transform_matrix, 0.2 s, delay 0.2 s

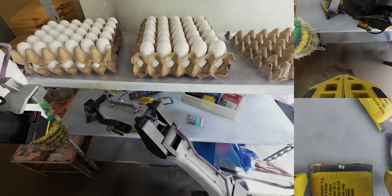R 384 97 14, 36 -28 -89, -57 -82 3, 90. L 215 264 302, 46 -10 -88, -21 -98 0, 0. Camera -4 5 598, 68 -6 -73, -14 -99 -4
right matrix: 0.740 -0.567 0.363 0.384 -0.495 -0.823 -0.278 0.097 0.456 0.026 -0.890 0.014; gripper: 0.090
left matrix: 0.861 -0.211 0.463 0.215 -0.184 -0.978 -0.102 0.264 0.474 0.003 -0.881 0.302; gripper: 0.000

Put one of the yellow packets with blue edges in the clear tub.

right matrix: 0.721 -0.587 0.368 0.391 -0.516 -0.810 -0.279 0.096 0.462 0.011 -0.887 0.007; gripper: 0.085
left matrix: 0.861 -0.211 0.462 0.215 -0.184 -0.978 -0.103 0.264 0.474 0.003 -0.881 0.302
